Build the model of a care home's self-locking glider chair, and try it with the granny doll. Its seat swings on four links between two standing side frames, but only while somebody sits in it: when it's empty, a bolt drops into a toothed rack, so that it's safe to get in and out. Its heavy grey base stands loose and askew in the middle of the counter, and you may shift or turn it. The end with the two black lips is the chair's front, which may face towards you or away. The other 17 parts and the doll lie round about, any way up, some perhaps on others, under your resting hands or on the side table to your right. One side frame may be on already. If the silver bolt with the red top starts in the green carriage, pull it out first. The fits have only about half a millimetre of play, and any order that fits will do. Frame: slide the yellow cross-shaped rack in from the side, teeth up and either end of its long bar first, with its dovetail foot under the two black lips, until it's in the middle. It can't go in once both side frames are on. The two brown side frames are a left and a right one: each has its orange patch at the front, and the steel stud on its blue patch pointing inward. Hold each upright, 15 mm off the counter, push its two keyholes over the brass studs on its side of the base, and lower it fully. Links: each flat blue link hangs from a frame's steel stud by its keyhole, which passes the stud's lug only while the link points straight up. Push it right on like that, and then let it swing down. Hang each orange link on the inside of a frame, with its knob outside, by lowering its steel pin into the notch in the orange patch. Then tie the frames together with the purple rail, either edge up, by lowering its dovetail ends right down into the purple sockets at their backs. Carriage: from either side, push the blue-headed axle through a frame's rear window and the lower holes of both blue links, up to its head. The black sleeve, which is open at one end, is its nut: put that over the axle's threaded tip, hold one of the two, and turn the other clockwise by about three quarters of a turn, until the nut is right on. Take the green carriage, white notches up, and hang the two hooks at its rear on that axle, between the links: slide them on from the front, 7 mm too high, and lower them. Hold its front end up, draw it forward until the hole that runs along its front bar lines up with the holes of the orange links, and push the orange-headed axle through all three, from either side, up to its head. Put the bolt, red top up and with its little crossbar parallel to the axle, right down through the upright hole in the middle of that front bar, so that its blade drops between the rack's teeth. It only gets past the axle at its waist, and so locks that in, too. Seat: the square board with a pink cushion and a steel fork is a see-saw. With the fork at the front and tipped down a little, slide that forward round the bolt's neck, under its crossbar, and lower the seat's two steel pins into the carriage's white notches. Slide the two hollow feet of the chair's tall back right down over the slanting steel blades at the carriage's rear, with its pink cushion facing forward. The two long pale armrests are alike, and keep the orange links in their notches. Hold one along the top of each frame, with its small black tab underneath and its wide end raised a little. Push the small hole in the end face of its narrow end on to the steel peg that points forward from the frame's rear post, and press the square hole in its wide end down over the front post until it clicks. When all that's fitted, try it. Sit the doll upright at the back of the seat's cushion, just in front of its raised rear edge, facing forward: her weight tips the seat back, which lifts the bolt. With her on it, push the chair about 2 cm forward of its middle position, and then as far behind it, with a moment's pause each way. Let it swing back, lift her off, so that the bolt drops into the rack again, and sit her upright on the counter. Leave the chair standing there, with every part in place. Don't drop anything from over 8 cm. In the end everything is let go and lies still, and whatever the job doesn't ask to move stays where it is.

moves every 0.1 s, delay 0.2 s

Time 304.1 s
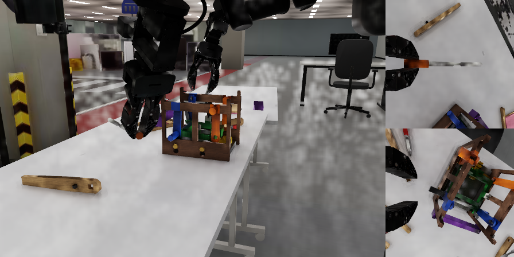C516 R509544519477591466405472487042e603459563 L475551415475588541585499553016e546473337

R508490492507487512500 L522506498500518500490
R509491491507487512500 L523508499500519500490
R509490488506486512500 L523510498500519500490
R510491488506486511500 L522511498500518500490
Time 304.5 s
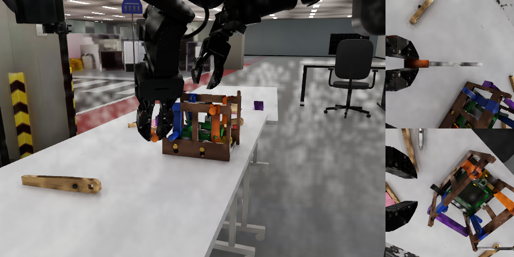C516 R511539518466590471416457466042e610456566 L484552414487588546596499528016e547467331

R509490486506486511500 L522514497500517500490
R510490484505486511500 L521516496500517500490
R510491481505485511500 L522518496500518499490
R511492481505485511500 L522519495500518499490
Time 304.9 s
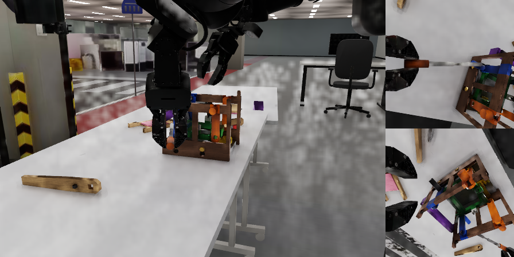C516 R514534513456585472434448446042e615452567 L493556414499587549600500501016e548465329

R512492479505485510500 L521518496500517500490
R512493479505485510500 L522518497500517500490
R512493476505484510500 L514511499500510499490
R513495476505484509500 L504504499
